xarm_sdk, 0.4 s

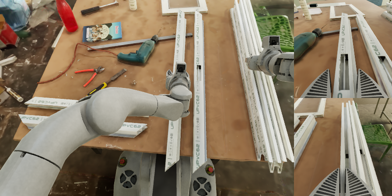R 800 -353 98, 71 1 -70, 1 -100 0, 11. L 750 -30 41, 82 1 -58, -1 -100 -4, 63. Camera 122 9 833, 51 10 -85, 10 -99 -6
right.set_servo_cartesian([799.6, -353.1, 98.2, -179.9, -45.3, 0.4])
right.set_gripper_position(81)
left.set_servo_cartesian([750.3, -30.5, 41.2, -175.8, -54.7, -4.1])
left.set_gripper_position(446)

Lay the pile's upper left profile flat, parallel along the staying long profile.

right.set_gripper_position(0)
left.set_servo_cartesian([746.4, -30.2, 50.7, -176.0, -54.1, -3.9])
left.set_gripper_position(460)
